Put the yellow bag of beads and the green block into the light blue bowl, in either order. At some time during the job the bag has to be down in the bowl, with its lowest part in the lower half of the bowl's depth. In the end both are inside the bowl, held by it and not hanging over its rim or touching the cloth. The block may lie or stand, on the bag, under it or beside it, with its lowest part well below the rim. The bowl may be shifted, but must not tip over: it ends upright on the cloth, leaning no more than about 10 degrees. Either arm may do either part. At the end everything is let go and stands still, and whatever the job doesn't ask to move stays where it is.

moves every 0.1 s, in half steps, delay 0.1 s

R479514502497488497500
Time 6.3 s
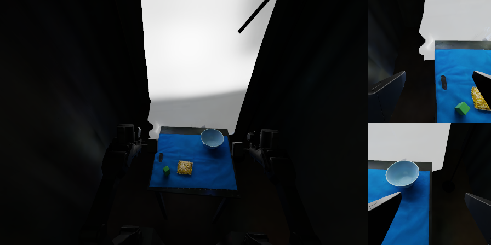C546 R578652360504562578600500495086 L454650367503562579600500496087

R458528504494476495500
R434546507491460492500
R417556507488450489500
R407562509487446488500
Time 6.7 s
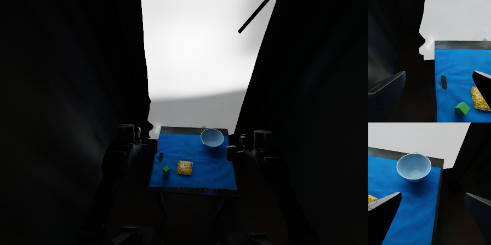C546 R569658361491566575599496515086 L454651367503562579600500496087

R407562509487446488500
R410562509487446488500
R410562509487446488500
R410562509488446489500
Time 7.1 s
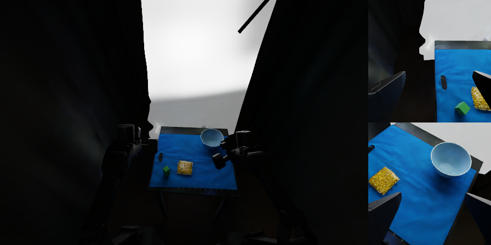C546 R550671363471574560585492552086 L454651367503562579600500496087

R410564509490446488500
R411566508490446488500
R414566508487446488500
R417566507487446488500
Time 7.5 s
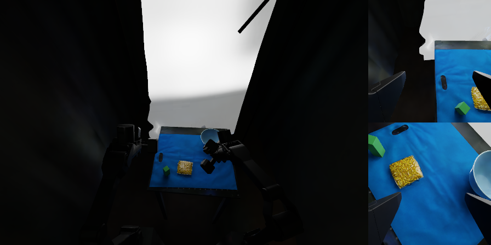C546 R532685365458582539559492580086 L454651367503562579600500496087

R417570507487446488500
R421574506487446488500
R424576506488446489500
R444564505493466493500
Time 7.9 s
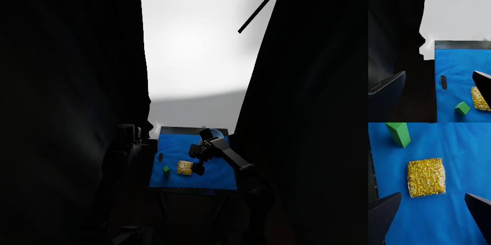C546 R516700366454588514524497597086 L454651367503562579600500496087

R459550506497484497500
R482526505
R493508502
hold
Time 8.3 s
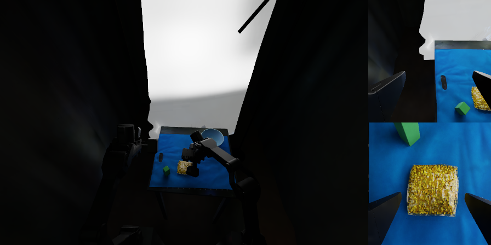C546 R509709367455589506512500599086 L454651367503562579600500496087

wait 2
R492512503
R486526506
R482536505
R480540504
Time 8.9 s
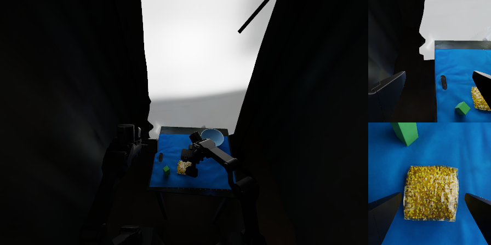C546 R507712368455589506512499599086 L454651367503562579600500496087

R485532502
R489524500
R494512500
R497504500
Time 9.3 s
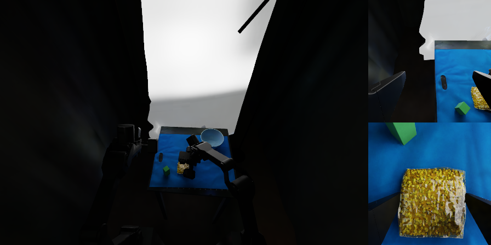C546 R504718368455589506512499599086 L454651367503562579600500496087

hold
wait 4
R501500501501500501495
R500500500500500500495
R500500500500500500490
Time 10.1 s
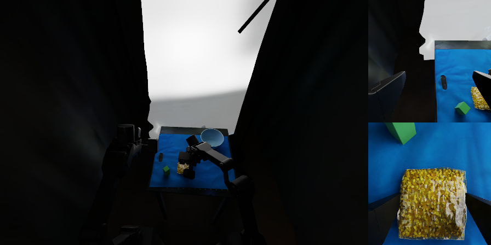C546 R504718368455589506512499599083 L454651367503562579600500496087

R500500500500500500490
R500500500500500500490
R500502500500500500490
R500502500500500500495
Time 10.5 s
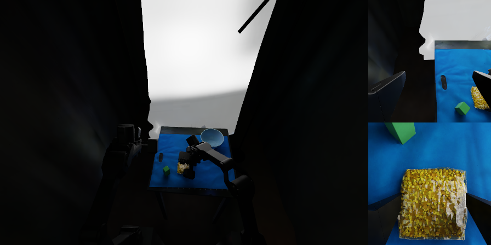C546 R504718368455589506512499599078 L454651367503562579600500496087

R500500500500500500495
R503474500500500500495
R506450503500500500505
R521424522503520503500
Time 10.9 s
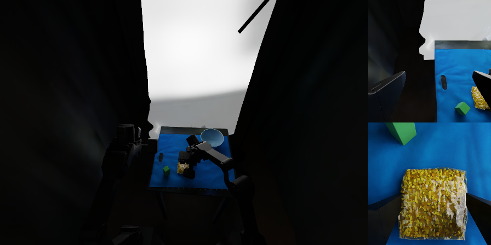C546 R504715368455589506512500599078 L454651367503562579600500496087

R535414538504542504500
R550424555505556507500
R559438563505558507500
R568458571505558507500
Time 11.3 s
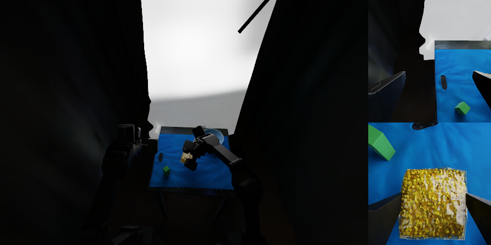C546 R512700376457588521540498592078 L454651367503562579600500496087

R571466574506558505500
R569476575506560505500
R572478578506560505500
R574488576505558507500
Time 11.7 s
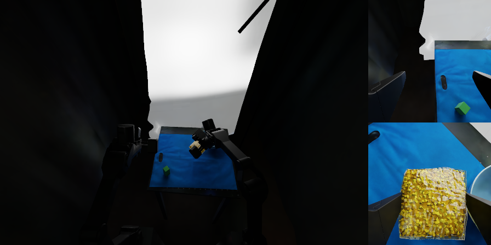C546 R526694391467585540574497568078 L454651367503562579600500496087

R575490578505558507500
R575496578505560507500
R575500578506560505500
R560500564504540504500
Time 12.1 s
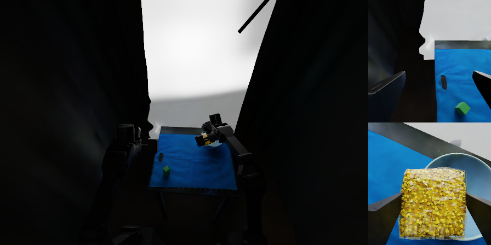C546 R541694406483583553595498532078 L454651367503562579600500496087

R549500551503522503500
R525496526501506501500
R507498510
hold
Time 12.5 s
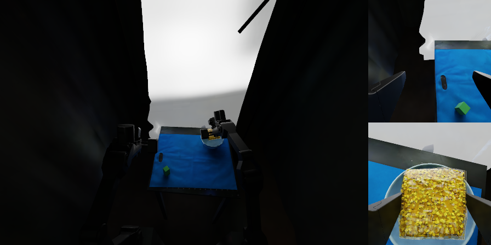C546 R550694414491582556598499517078 L454651367503562579600500496087

hold
hold
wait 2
R500514500496502499500
R500526500491502497500
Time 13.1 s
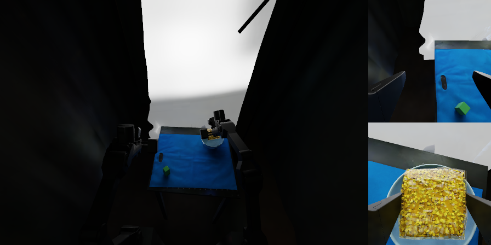C546 R549694415490582556598499518078 L454651367503562579600500496087

R500542500486502498500
R499550501483502498500
R500546500486502498500
R500536500490502499500
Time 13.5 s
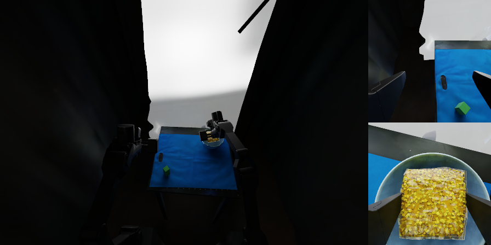C546 R549703415492587548599499517078 L454651367503562579600500496087

R500524500
R501518501
R499510499
R499504499
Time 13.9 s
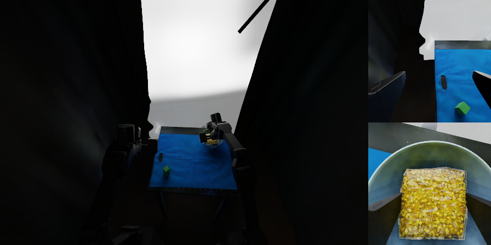C546 R549707415493589545599500516078 L454651367503562579600500496087

hold
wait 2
R501500501500500500514
R501500499500500500509
R501500499500500500506
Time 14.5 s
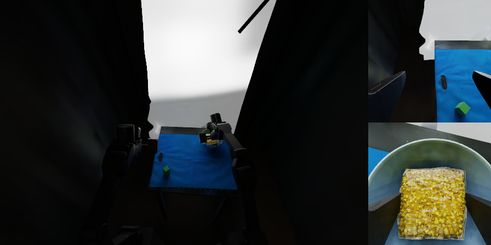C546 R549708414493589545599500516084 L454651367503562579600500496087

hold
hold
hold
R497476492
R495454485
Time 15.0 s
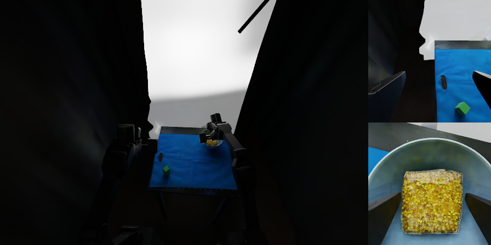C546 R549707414493589545599500516087 L454651367503562579600500496087

R476430458503496500500
R457420435503492500500
R435438415504486501495
R423456407506480503495
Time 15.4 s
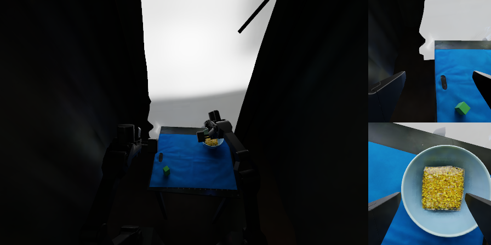C546 R543693405491588546598500521084 L454651367503562579600500496087

R413478403506478503490
R410484403506478503490
R410494403506480503490
R409500404506480503495
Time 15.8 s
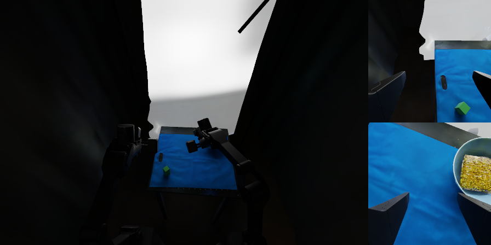C546 R525688386482586548594500535067 L454651367503562579600500496087

R407506406506478503491
R407508409506478503500
R405514412506480503500
R401518416507480504500
